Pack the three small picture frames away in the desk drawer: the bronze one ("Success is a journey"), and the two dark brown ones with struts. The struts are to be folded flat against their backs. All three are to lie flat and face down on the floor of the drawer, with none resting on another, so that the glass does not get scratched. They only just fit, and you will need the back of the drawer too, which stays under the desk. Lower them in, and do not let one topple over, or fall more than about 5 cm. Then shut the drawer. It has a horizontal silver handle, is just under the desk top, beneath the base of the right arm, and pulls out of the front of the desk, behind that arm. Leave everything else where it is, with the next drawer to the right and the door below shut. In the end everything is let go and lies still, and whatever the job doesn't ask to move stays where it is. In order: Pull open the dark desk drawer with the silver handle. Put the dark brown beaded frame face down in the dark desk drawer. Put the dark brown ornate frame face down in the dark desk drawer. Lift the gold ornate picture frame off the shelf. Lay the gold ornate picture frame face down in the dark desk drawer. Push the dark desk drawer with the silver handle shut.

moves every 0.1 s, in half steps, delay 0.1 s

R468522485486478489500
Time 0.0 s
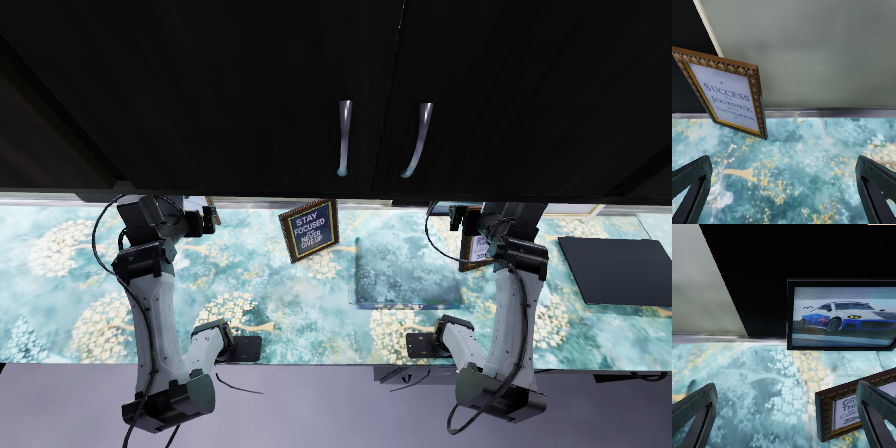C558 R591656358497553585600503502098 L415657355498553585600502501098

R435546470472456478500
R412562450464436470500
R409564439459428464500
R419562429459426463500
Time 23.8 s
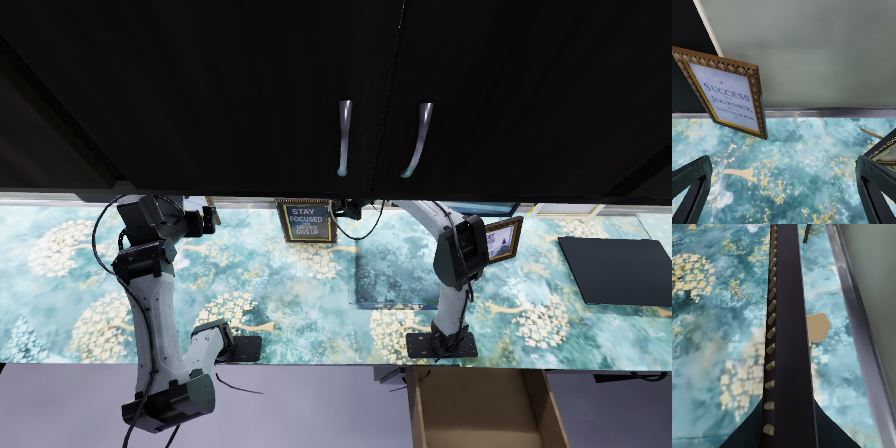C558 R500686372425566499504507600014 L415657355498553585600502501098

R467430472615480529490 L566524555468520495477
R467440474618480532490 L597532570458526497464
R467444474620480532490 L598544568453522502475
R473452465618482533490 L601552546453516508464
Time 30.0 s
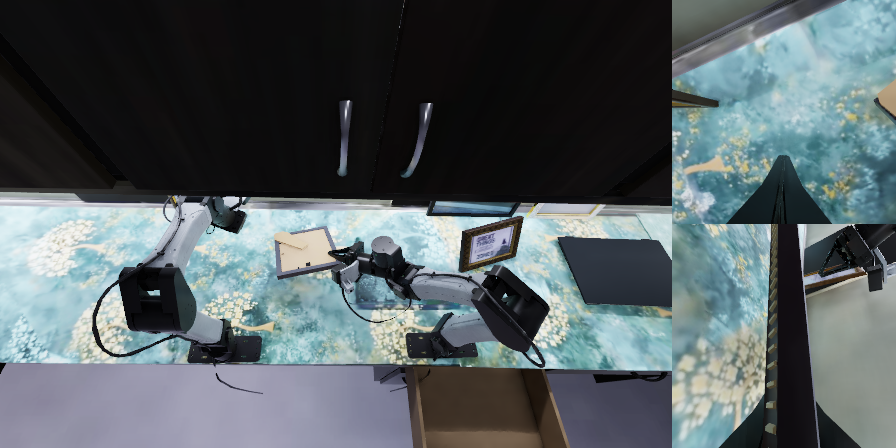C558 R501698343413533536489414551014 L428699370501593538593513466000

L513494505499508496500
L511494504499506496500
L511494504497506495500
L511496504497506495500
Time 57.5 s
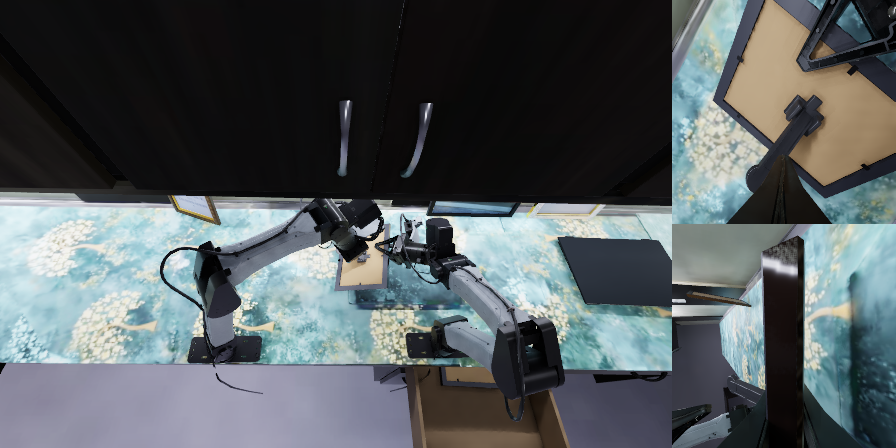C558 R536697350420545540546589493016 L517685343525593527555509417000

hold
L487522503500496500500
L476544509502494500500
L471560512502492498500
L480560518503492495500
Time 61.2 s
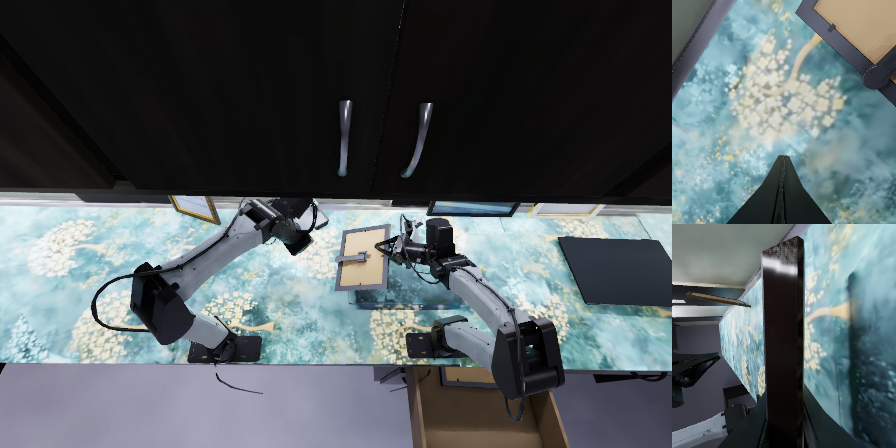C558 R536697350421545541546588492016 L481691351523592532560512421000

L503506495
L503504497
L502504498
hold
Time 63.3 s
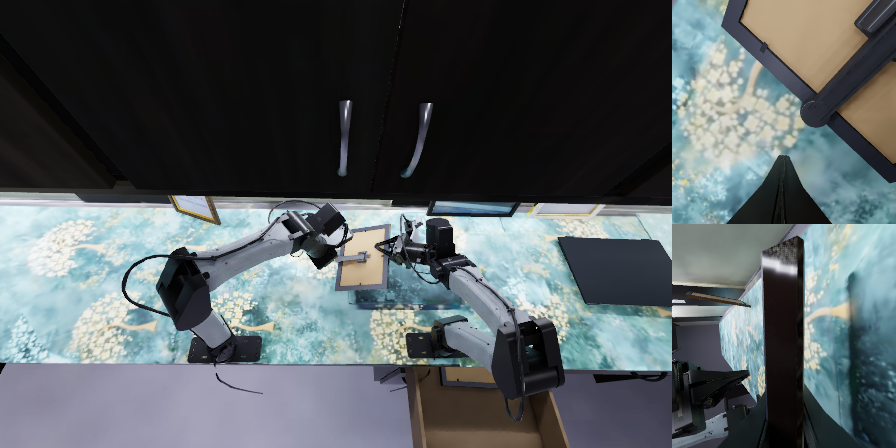C558 R536697350421545541546588492016 L498701344522594525558508419000

L569528513510496492500
L563528513510498492500
L547530512510498494500
L535534510507498495500
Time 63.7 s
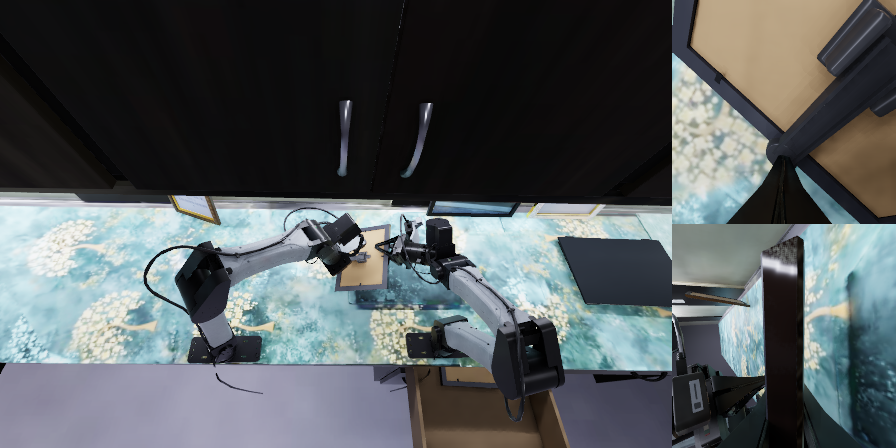C558 R537697350421545541547588492016 L507708343522594526557509419000

R498496502 L525526507505498495500
R496492501 L520520504
R492488498 L516514501
R492486498501496506490 L514512501
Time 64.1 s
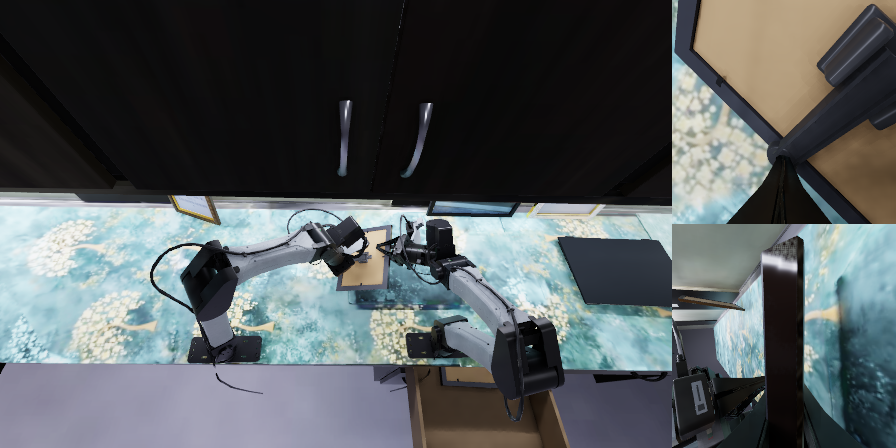C558 R538699351423547542549587491016 L509710344522593528558511419000

R492488498501496504490 L502490502502496498500
R492488498501496504490 L487468501
R492488498501496504490 L476444505502492498500
R492488498501496504490 L466422505503492497500
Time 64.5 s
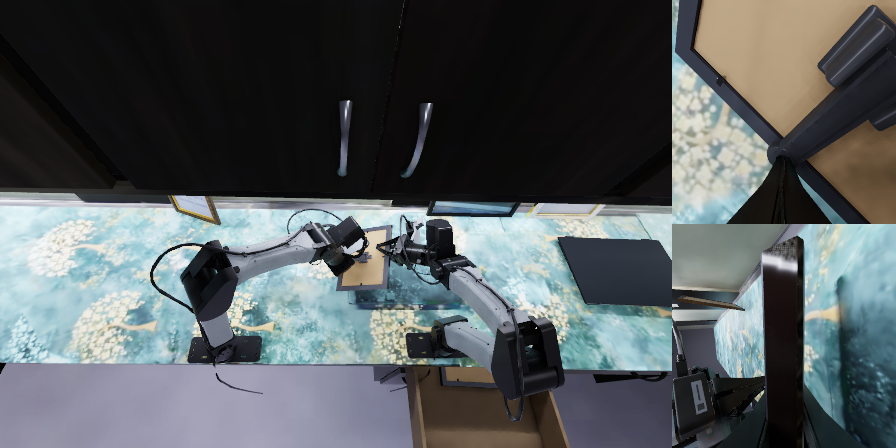C558 R538699350422547542548587491016 L509710344522594528558511420000

R494490501 L472428504503492497500
R501498504 L476444505503494497500
R509506508501506494490 L483464504500494498500
R511512506499508494490 L483474503
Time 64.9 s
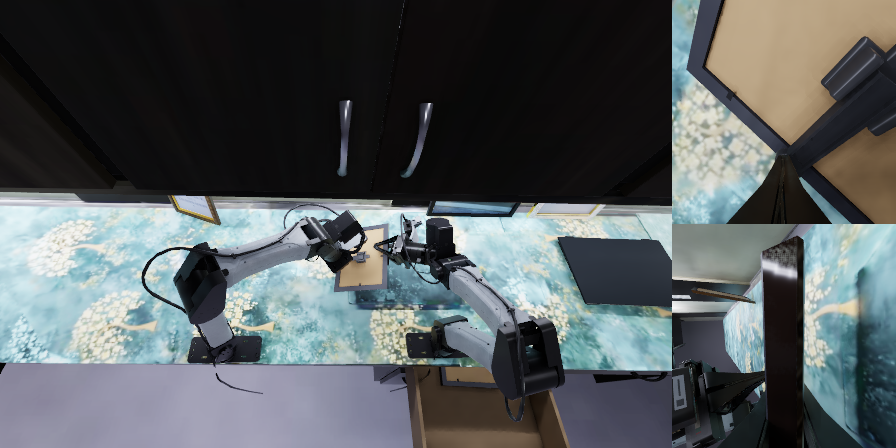C558 R535696350418543539544590494016 L507704344522593529559511420000

R509512506499508494490 L487474503
R509512506499508494490 L489472506503496497500
R509512504499506494490 L493474505503496497500
R506510501 L495478503
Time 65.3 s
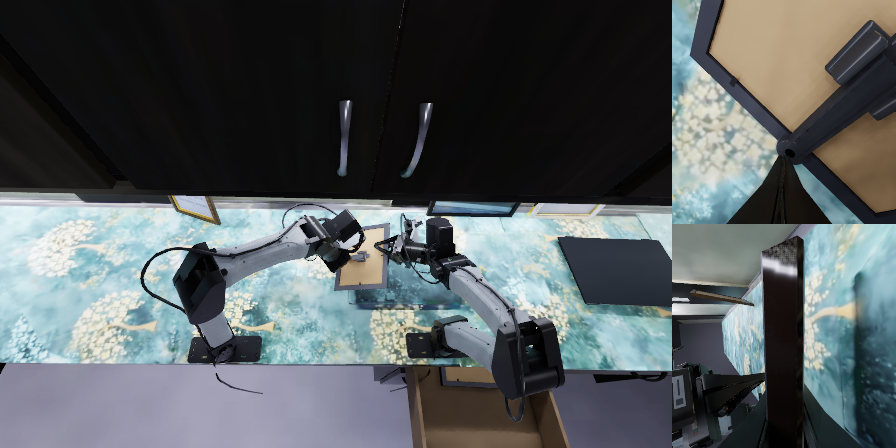C558 R536696350420544541545589494016 L506703344521594528560510421000

R504508499 L500486502
R502508498
R501506496
R501506496
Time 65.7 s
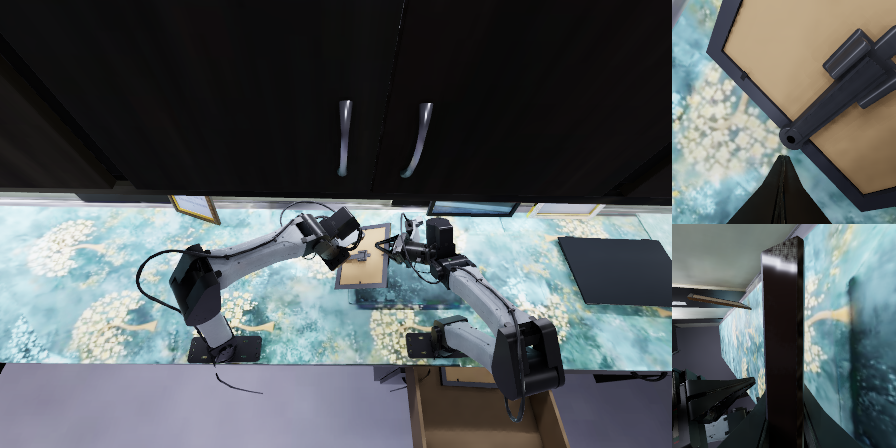C558 R537696351421545542546588493016 L505700344522593529561510422000

R501504496
R500504498
hold
hold
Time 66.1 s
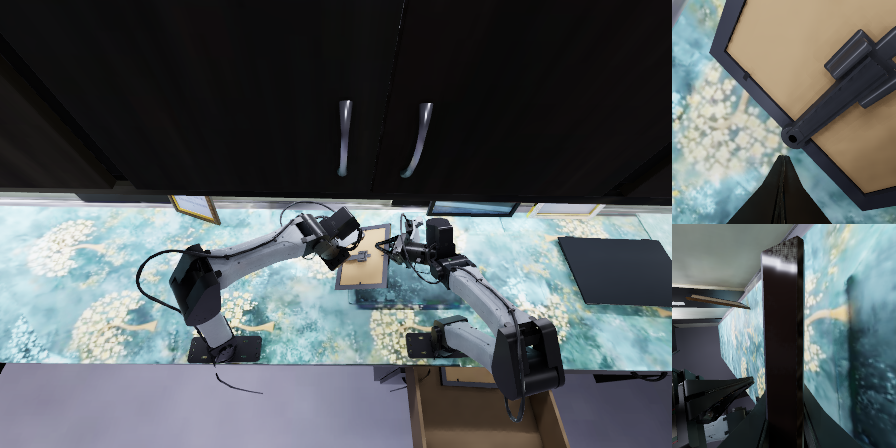C558 R537697351421545542547588492016 L505700344522593529561510422000

hold
R535506501496502489490 L462496535514476503500
R571510505493504476490 L424488568527452506500
R610500511491508465490 L390480591541430509514
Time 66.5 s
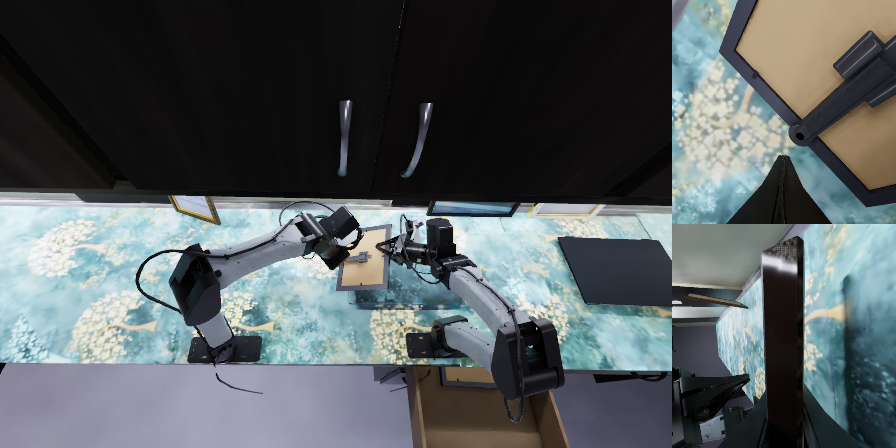C558 R539698351423548542549587491016 L503700346520593532565512425000

R627486511494506462490 L376474600549420511507
R641484500488504459490 L374470600553418511512
R650492487483504457490 L370470599555416512506
R653494472478504458490 L363470595555414512520
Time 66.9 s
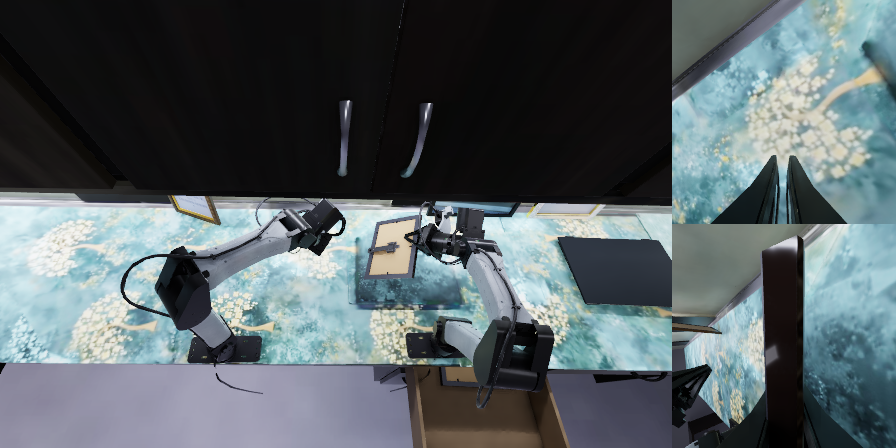C558 R562693357439561551564576485016 L486697360500585553586527458012

R651494463476502458490 L362466589557416510515
R650494448473500462490 L360466580559416511521
R648492442473500465490 L361468574559418513514
R643492424472500467490 L361470566557420512519
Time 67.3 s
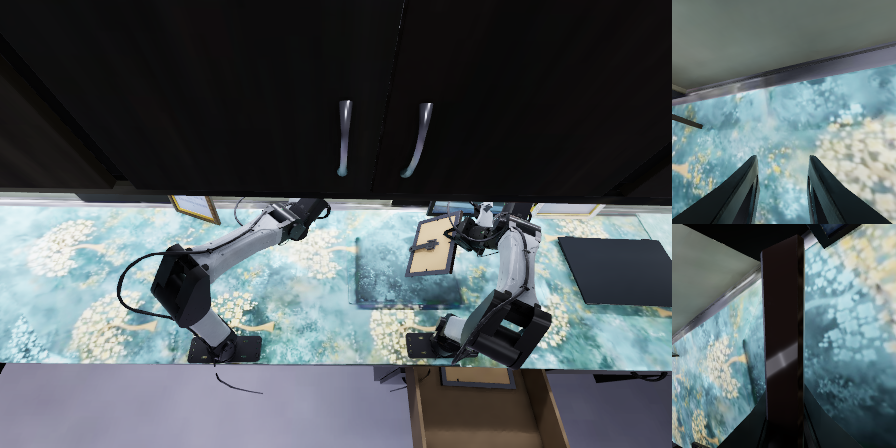C558 R591689357460575552577558475016 L465692373471569566593536504038

R636490411472500469490 L359478564554422514512
R624490392471500473490 L359486558552422515509
R615488382471500475490 L360488552552424517500
R601490364468500479490 L361486546553424518500
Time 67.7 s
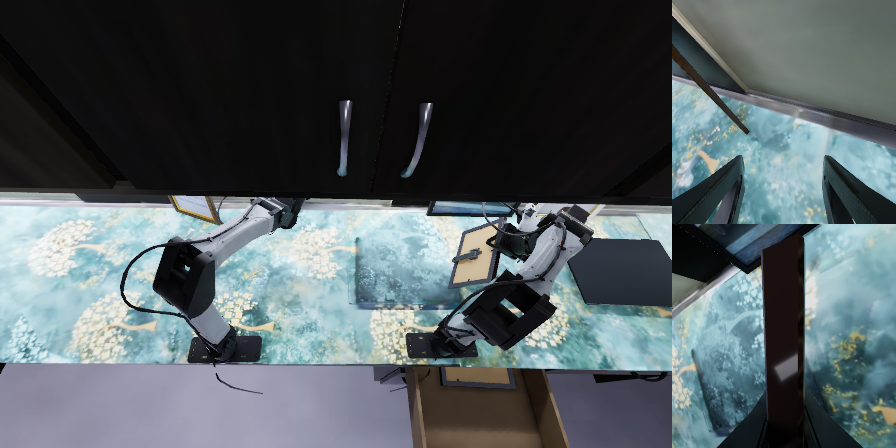C558 R618685346481585549585539464016 L443689384442551563581533548055

R588488355467498481490 L361478546557426518500
R567488341465498482490 L360480543553430518500
R552488333464498486490 L359488537547434518500
R529492326463498490490 L405494523531456517500
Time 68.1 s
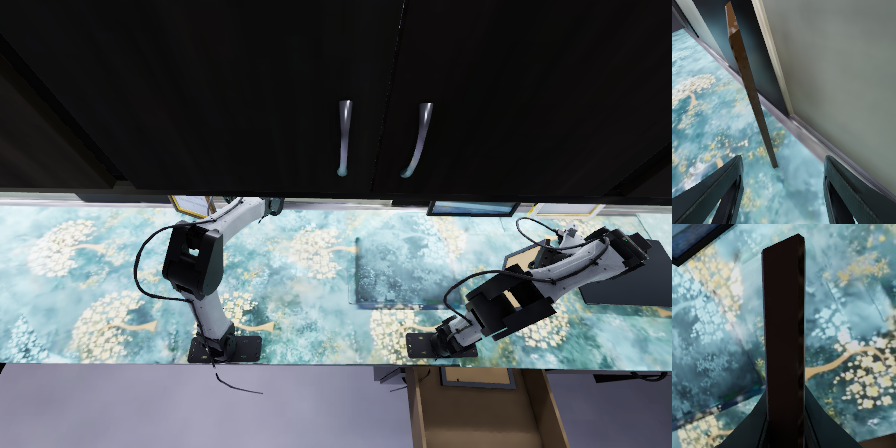C558 R638681325501592540587519455016 L420688391418535546555521581056

R516492321462498494490 L455496509519476514500
R494498321461496500490 L492496500510490512500
R478498319462496504490 L506498499504496509500
R458506323465494513490 L506502499502496509500
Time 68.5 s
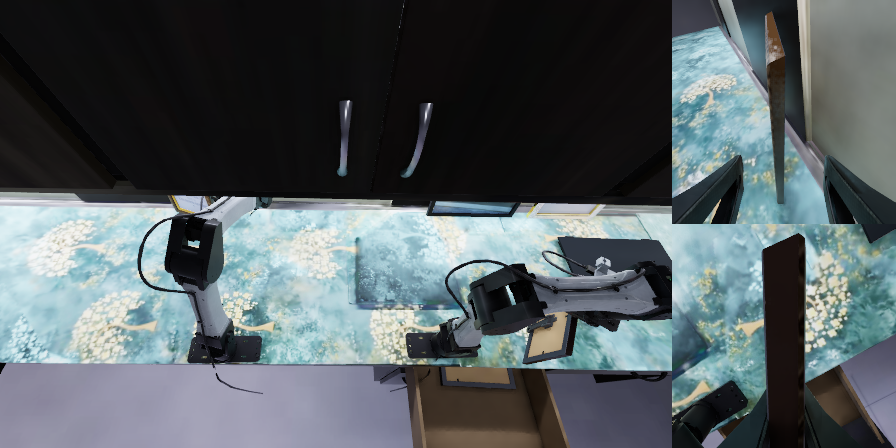C558 R646679297514596525585502447016 L410687393411528537541514590056

R443512326467494520490 L506502499500498510500
R429528335473492529490 L504504499498498510500
R421542344479492539490 L502506498497498505500
R414566357492492547490 L498506498
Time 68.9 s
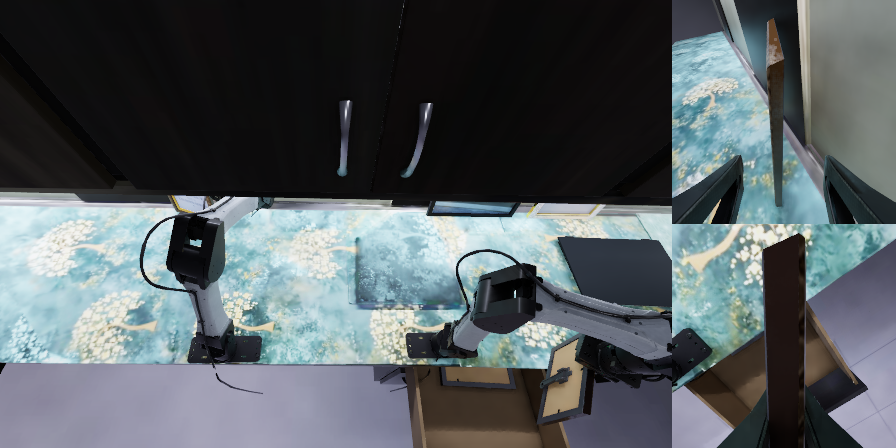C558 R641680268514599509581494442016 L411687393410525536540513591056

R408584368502492556490 L498504500
R405610390516492561490
R401628407525490565490
R401644438534486569490
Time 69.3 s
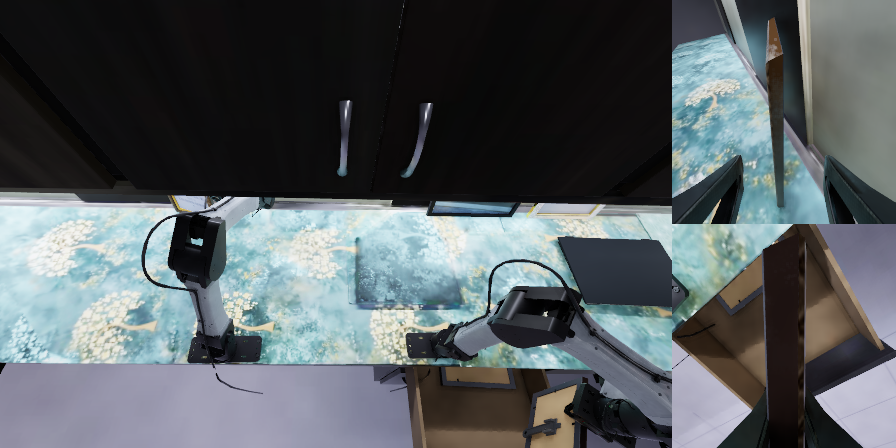C558 R632693244494599509579510439016 L411688393410524535539514591056

R399648458540484572490
R394642487545474577490
R390634509548466580490
R386604527553456579490
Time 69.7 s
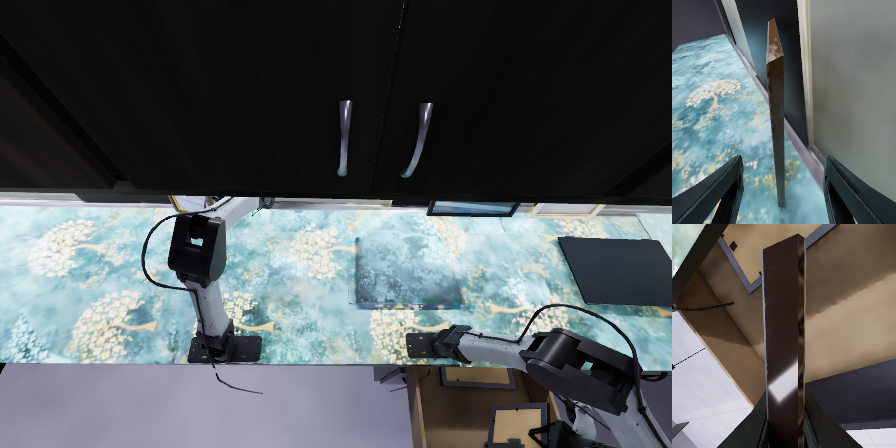C558 R623720235467591525575542448016 L411687393410524535539515591056

R384576536555448579490
R393542542558444574490
R400516546561442570490
R420486540549456556490
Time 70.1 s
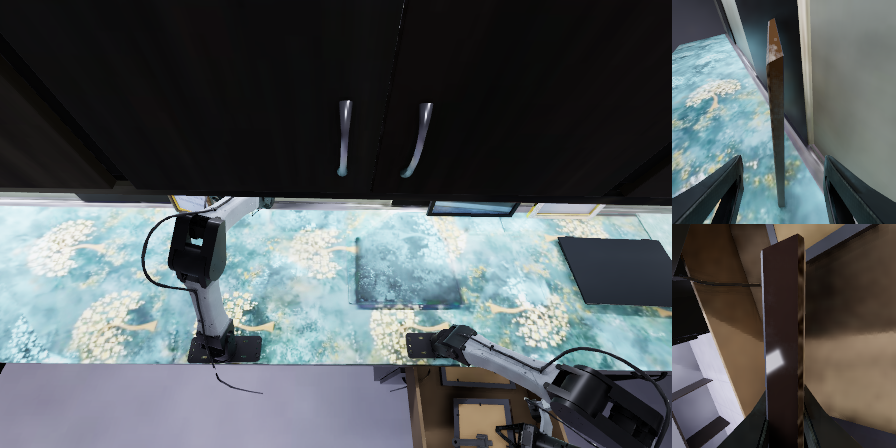C558 R613739237439573532568568473016 L411687393410524535539515591056

R432464530537470545490
R442450524528480539490
R444448523525484536490
R446448525525486536490
